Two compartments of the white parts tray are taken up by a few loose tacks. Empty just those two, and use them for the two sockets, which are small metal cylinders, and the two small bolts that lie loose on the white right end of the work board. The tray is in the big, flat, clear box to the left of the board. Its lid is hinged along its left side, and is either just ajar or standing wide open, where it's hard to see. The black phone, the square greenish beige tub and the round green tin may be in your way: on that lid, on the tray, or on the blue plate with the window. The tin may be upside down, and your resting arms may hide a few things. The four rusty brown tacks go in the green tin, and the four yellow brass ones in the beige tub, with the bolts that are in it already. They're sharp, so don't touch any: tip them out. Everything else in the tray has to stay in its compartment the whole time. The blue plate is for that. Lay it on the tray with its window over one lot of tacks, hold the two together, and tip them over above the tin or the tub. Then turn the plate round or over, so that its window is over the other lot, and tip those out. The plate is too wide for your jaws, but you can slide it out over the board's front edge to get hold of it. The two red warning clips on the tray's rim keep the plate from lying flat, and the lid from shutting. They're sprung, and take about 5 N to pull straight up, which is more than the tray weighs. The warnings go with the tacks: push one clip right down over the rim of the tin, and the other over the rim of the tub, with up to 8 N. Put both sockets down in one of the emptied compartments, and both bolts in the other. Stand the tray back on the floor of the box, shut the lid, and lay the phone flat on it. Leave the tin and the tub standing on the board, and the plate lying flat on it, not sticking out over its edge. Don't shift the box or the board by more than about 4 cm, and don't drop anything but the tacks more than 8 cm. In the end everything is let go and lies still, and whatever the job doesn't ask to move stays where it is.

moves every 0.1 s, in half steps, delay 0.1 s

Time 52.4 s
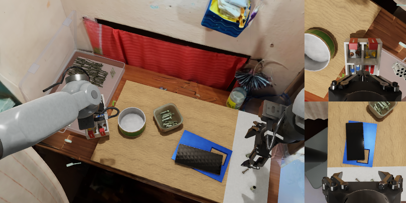C560 R566681311484599506530499595090e614558238 L447705352492595529403500474004e421580267

L530496456500482500497e489500493
L527496445500468500497e485504495
L533502452498480498497
L531502454500480500497
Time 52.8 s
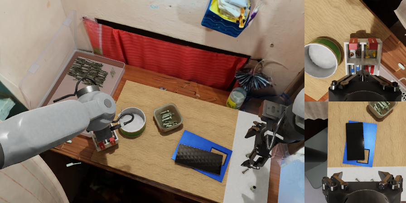C560 R566681311484599506530499595090e614558238 L453705342487596527410500457004e421579266

L529498443500468500497
L528498455500480500497e489510502
L526498457500480500497e485516505
L532502441500470498497
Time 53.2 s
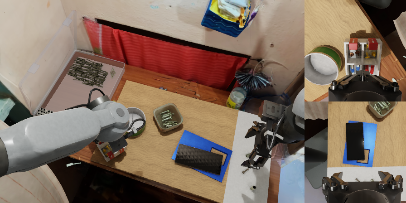C560 R566681311484599506530499595090e614558238 L457705333482595524419500441004e422579266

L531500452498480500497
L526500459498484500497
L521498462500478500497e494516509
L524500458500482500497e493520511
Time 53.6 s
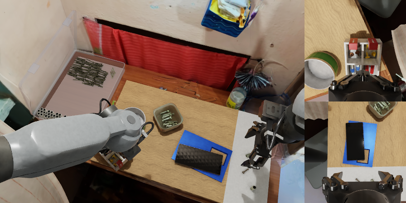C560 R566681311484599506530499595090e614558238 L462705324478595520431500427004e422580268

L522502468500486498497
L514500472498488500497
L513500478498490500497
L512500482500492500497
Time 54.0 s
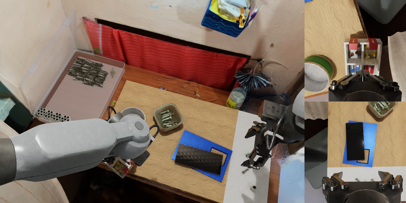C560 R566681311484599506530499595090e614558238 L465705318476596518440500420004e422582269

L510500484
L509500486500496500497
L507500487500494500497
L507500487498494500497
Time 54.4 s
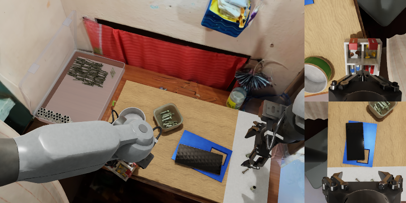C560 R566681311484599506530499595090e614558238 L467705316475595517444500417004e423583270

L507500487
L508500490500496500497
L506500493
L505500495
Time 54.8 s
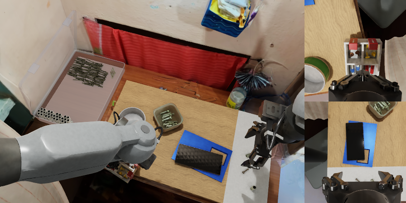C560 R566681311484599506530499595090e614558238 L467705314475595515447500415004e423583270

hold
hold
hold
hold
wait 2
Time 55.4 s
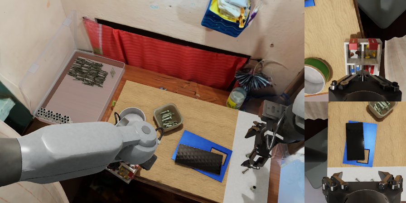C560 R566681311484599506530499595090e614558238 L468705313475596515447500415004e423583271

hold
L500514500e501508506
L498540502e502524519
L496546501e503528521
L496526501e502516511
L499506504
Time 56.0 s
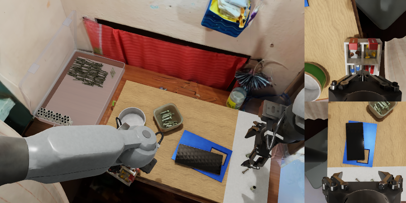C560 R566681311484599506530499595090e614558238 L468711313475596515447499415004e424586273

L499500506
L499500506
L499500504
L499500504
L499500504
L499500504
L499500504
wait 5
L500500500500500500540
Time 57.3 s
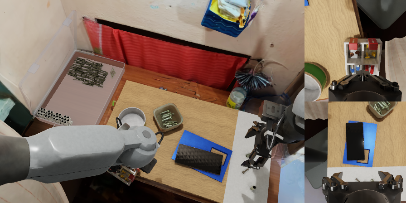C560 R566681311484599506530499595090e614558238 L468712313475596515447500415004e424587273

L500498500500500500540
L500460500500500500540
L498420500500500500523
L502440502502500500510
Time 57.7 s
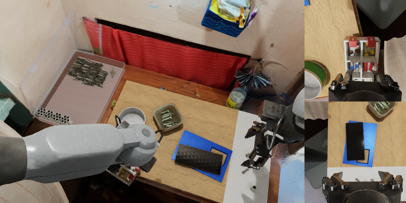C560 R566681311484599506530499595090e614558238 L467707313474596515447499415047e424585272

L502482500
L502502492
L499502494
L499502494
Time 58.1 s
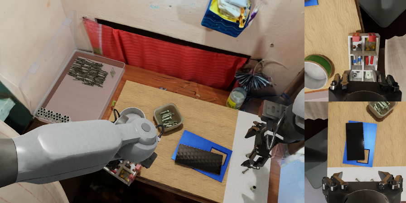C560 R566681311484599506530499595090e614558238 L468702314474595516447500415053e423581269

L499502494
L499502494
L499502494
L499500494
L501500496
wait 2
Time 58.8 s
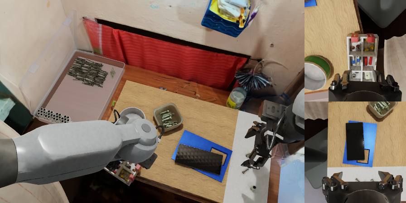C560 R566681311484599506530499595090e614558238 L468702313474595516447500415053e423581269

L509496498501500496500e493502496
L528488492499500487500e477508491
L556474486498500473500e457516482
L582454480498500463500e439524472
L597428477502500455500e426532463
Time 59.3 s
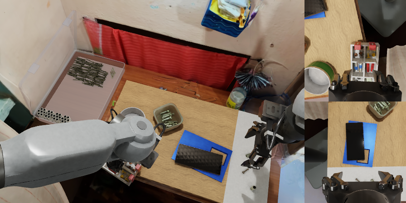C560 R566681311484599506530499595090e614558238 L475698311487598514448505415053e416583266

L602400474504500448500e416540453
L596374474507502442500e409548439
L581352475513502441500e409554430
L561334473517502442500e413560421
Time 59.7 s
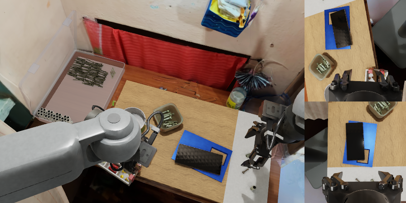C560 R566681311484599506530499595090e614558238 L495676306524596517454527415053e399592255

L538326468520502445500e421562413
L514326464525502450500e430564409
L497334458528500457500e443562407
L484350453529500463500e453558408
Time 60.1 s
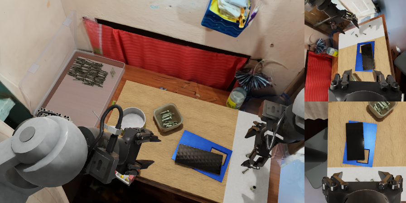C560 R566681311484599506530499595090e614558238 L501641298558576529469553421053e384605237

L474372451527498471500e464552412
L471396455526496477500e475546421
L475420457522498484500e482538434
L481444467517498489500e491526451
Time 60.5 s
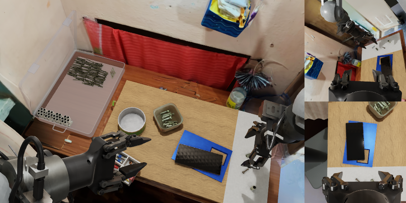C560 R566681311484599506530499595090e614558238 L496616289571557542483572432053e377615220

L488468481510498494500e494516470
L495488493e498506489
hold
hold
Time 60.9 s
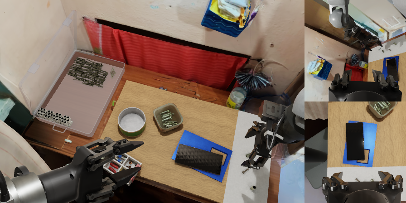C560 R566681311484599506530499595090e614558238 L494610285572552546486576436053e375618214

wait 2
L502500500e500502500
L504502501497502497500e499504504
L506506501493502494500e499510506
L508508502490504490500e500514510
L512510503487504487500e499520512
